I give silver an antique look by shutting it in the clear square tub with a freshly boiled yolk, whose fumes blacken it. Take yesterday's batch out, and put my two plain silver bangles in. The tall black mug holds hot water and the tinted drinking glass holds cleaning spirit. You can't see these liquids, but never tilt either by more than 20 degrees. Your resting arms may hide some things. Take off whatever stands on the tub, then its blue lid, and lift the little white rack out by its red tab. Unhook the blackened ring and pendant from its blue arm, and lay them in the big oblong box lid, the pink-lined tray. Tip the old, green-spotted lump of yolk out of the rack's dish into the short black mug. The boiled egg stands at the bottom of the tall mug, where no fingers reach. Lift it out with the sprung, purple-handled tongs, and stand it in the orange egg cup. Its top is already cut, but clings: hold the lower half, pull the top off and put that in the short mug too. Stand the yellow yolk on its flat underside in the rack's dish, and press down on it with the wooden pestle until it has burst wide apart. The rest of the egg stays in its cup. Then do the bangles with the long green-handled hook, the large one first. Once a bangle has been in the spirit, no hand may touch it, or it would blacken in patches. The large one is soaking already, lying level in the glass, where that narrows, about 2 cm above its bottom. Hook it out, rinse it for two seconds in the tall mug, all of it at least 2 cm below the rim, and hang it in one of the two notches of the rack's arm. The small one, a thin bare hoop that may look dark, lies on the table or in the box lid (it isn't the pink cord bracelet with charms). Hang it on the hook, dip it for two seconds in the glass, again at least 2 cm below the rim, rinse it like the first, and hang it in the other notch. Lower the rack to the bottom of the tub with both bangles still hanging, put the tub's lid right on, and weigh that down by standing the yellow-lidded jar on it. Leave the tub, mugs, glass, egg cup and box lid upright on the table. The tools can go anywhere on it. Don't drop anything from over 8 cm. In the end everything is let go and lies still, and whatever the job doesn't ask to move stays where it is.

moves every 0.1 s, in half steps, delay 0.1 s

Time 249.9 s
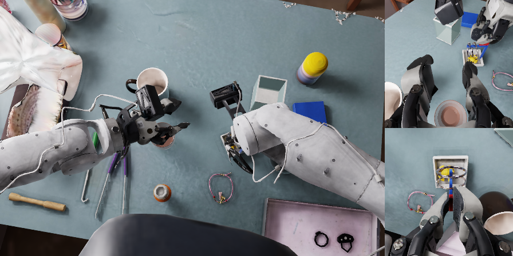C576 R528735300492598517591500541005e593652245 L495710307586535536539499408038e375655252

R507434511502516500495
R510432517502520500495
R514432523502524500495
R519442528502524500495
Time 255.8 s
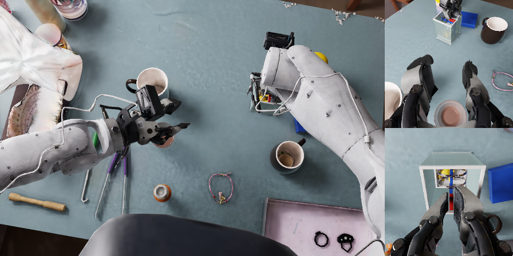C576 R549740330504598520599498487016e581651254 L495710307586535536539499408038e375655252

hold
hold
hold
R500480498500500500519
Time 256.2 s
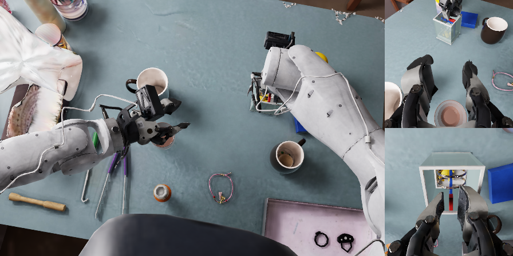C576 R549740330504598520599498487018e582651253 L495710307586535536539499408038e375655252

R500458498500500500519
R527456487504496500513
R552470475510490499500
R544488477506494499500
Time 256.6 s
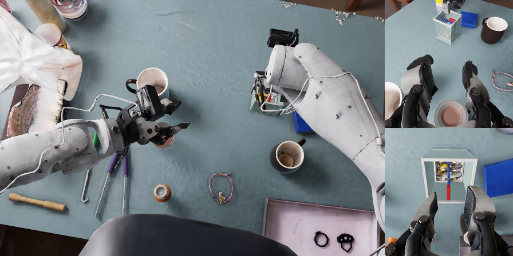C576 R552733329504597522599498489037e586648251 L495710307586535536539499408038e375655252

R542496474506492501500
R549498469510488501500
R567500465510492499500
R560504462508490499500
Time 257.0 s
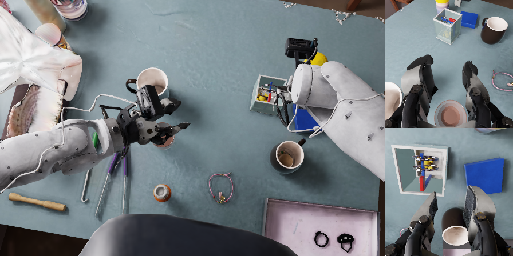C576 R564732323502596529600499496037e599647241 L495710307586535536539499408038e375655252

R562506459510488501500
R562506461510490501500e549510431
R549526467510490501500e534520442
R530542477508490501500
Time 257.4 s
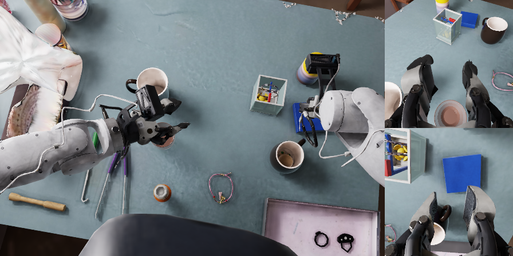C576 R575734317499593538600499505037e608647229 L495710307586535536539499408038e375655252

R524546477506492499500
R520536482506494499500
R513524487
R507522491502498500500
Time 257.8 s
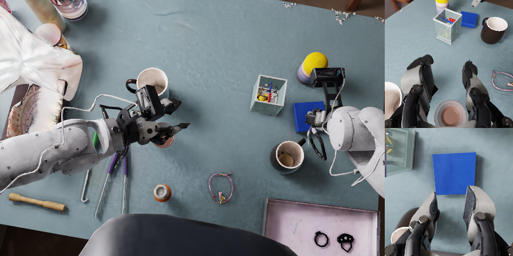C576 R579741315498591541600498509037e611650224 L495710307586535536539499408038e375655252

R504522496502496502500
R507522493
R509518493500500500500
R508516495502498500500
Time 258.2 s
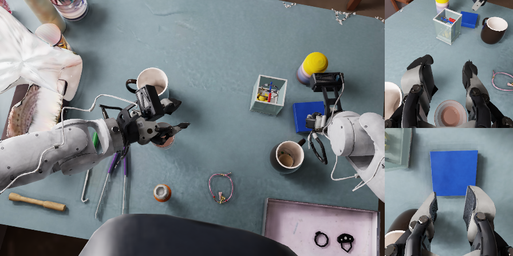C576 R579744314496590543599499511037e611651223 L495710307586535536539499408038e375655252

R508518495
R507518493502498498500
R506514495
R501508494
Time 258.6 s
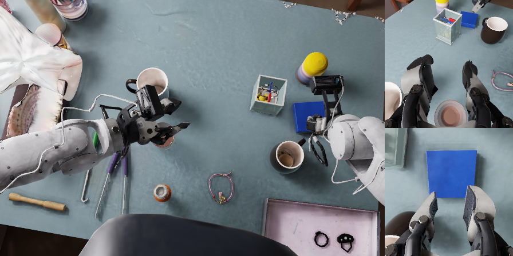C576 R580747314496590544599498513037e611652223 L495710307586535536539499408038e375655252

R502504498
hold
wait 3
R500506500500500500540
R498512504500500500540
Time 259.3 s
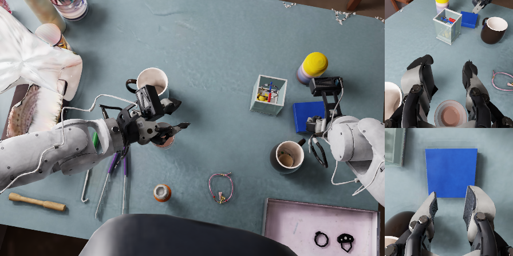C576 R580747314496590544599498513048e611652223 L495710307586535536539499408038e375655252

R498514504500500500540
R497514506500500502540
R499516506500502500532
R499518508500502500519
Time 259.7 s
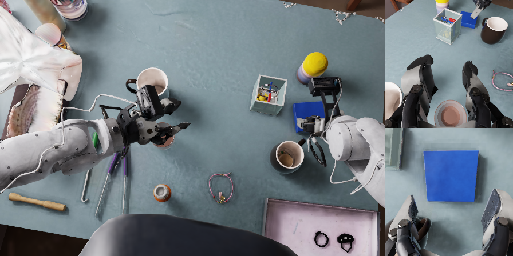C576 R580750315496590544599498513099e610653224 L495710307586535536539499408038e375655252

R497526510500500500506
R497530512
R497524508
R497520508
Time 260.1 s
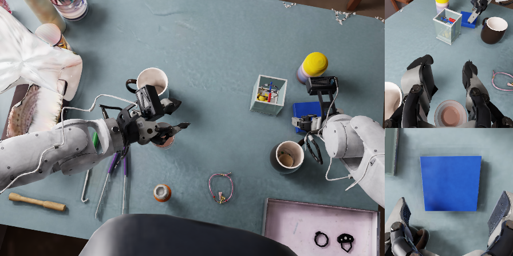C576 R580755317496590544599498512111e607656227 L495710307586535536539499408038e375655252

R499518508
R499518506
R498516504
R496514504
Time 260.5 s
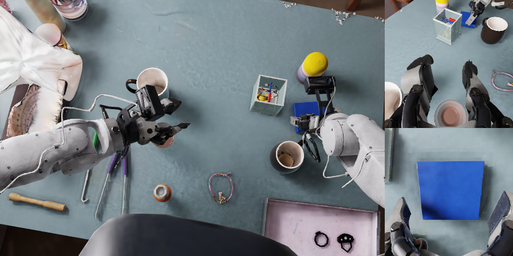C576 R580758319496589544599498512111e606658228 L495710307586535536539499408038e375655252

R497514506
R499514506
R498510504
R498504500
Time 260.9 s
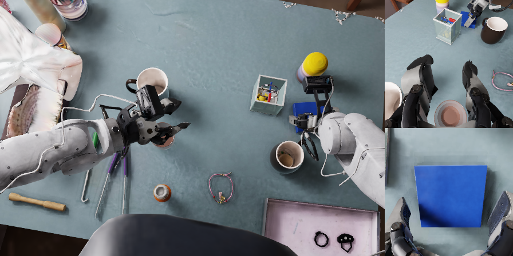C576 R580760320496590544599498512111e604659230 L495710307586535536539499408038e375655252

hold
hold
hold
R498500500498500500460
R498500500498500500460
